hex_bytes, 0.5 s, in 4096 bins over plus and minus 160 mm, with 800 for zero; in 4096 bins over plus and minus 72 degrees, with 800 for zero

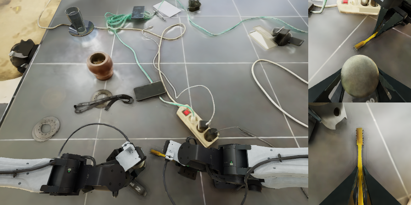R 79 600 90, -49 85 18, 32 -1 95, 10. L -56 573 78, 61 72 33, 54 -8 -84, 56. Camera 619, 0 88 48, 100 -1 0

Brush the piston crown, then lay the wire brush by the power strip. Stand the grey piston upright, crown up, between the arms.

8067FB7FD80480180289B7FC7F18048087FE803008
